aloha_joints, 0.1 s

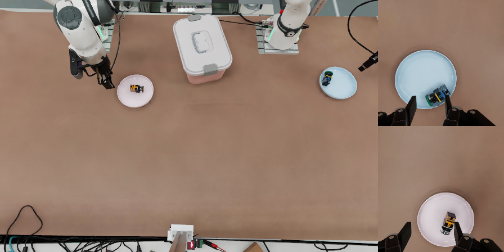R joints 14 -15 17 -148 6 134 101, 368 -314 200, -1 1 -100, -97 -24 1, 67. L joints 33 -15 17 -152 -5 133 16, 276 806 190, 6 -12 -99, 57 -81 13, 46. Camera 869 26 1056, -33 0 -94, -1 100 0
[0.584, -0.268, 0.289, -2.645, -0.080, 2.321, 0.286, 0.52, 0.237, -0.255, 0.290, -2.591, 0.110, 2.346, 1.761, 0.75]

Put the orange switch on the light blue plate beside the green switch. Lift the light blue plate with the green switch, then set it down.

[0.629, -0.125, 0.417, -2.680, -0.160, 2.494, 0.474, 0.45, 0.244, -0.151, 0.421, -2.659, 0.097, 2.529, 2.121, 0.70]
